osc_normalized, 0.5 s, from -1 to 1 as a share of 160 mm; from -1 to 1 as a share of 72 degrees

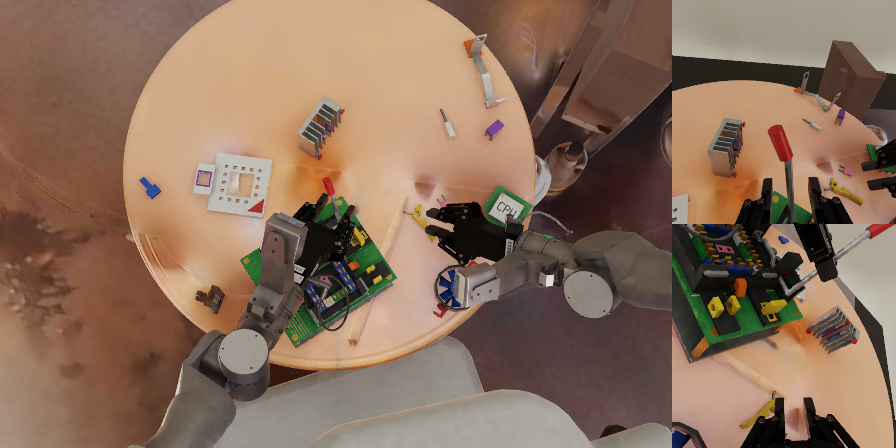R 347 -191 81, 62 60 -50, 75 -26 61, 18. L 393 -56 145, 65 -69 -33, -69 -71 13, 33. Camera 113 32 1304, 22 -7 -97, -30 -95 0

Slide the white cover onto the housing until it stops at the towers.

[0.000, 0.000, 0.000, 0.000, 0.000, 0.000, 0.51, -0.067, 0.166, 0.105, 0.027, 0.024, 0.013, -0.05]
